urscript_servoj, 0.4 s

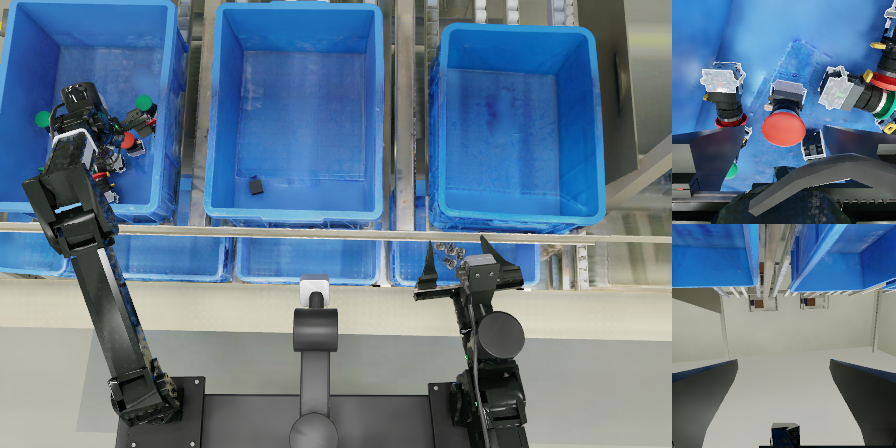R joints 2 6 0 0 -2 0, 247 -225 34, 98 13 -14, -12 99 4, 84. L joints 19 160 123 -30 5 -10, 567 443 -198, 42 6 -91, -45 88 -15, 74. Camera -7 -29 851, 33 0 -94, 0 -100 0
servoj([0.0377, 0.1099, -0.0034, -0.0006, -0.0375, 0.0076]) # right
rq_move(0) # right
servoj([0.3377, 2.7963, 2.1434, -0.5240, 0.0869, -0.1691]) # left
rq_move(31) # left

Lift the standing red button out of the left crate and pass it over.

servoj([0.3377, 2.8058, 2.1411, -0.5155, 0.0867, -0.1694]) # left
rq_move(201) # left
